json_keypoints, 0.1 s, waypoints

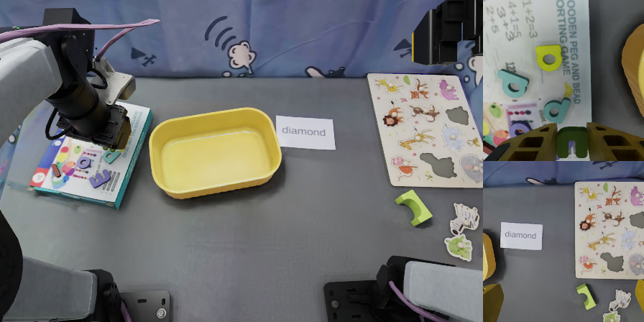R 273 -272 310, 47 0 -88, -1 -100 0, 94. L 286 233 93, 12 -3 -99, -29 -96 -1, 21. Camera -25 33 625, 44 -5 -90, -5 -100 3
{"right": {"points": [217.1, -272.0, 416.0, 273.9, -215.0, 310.2, 272.6, -329.4, 309.7]}, "left": {"points": [271.7, 235.9, 212.3, 279.7, 213.1, 93.0, 291.5, 252.0, 93.4]}}

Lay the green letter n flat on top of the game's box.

{"right": {"points": [217.1, -272.0, 416.0, 273.8, -215.0, 310.2, 272.5, -329.4, 309.7]}, "left": {"points": [291.1, 304.7, 213.9, 301.5, 285.4, 94.9, 311.9, 313.5, 95.1]}}
